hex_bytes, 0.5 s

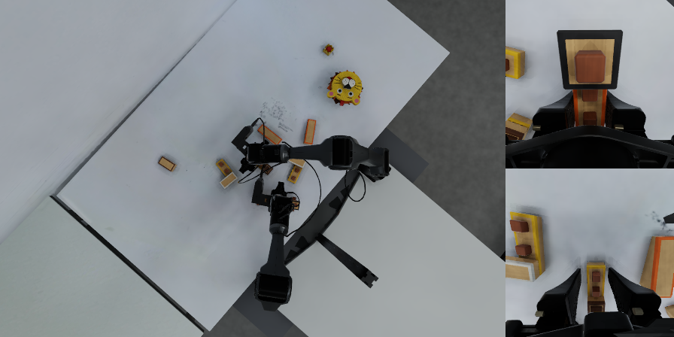R 0 1319 93, -1 100 -1, 65 2 76, 46. L 83 1323 -67, 0 100 0, -18 0 -98, 31. Camera 1340, 0 100 4, 100 0 0

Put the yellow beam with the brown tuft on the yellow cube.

7FF8077FA80080080085F800800800800800800FFF
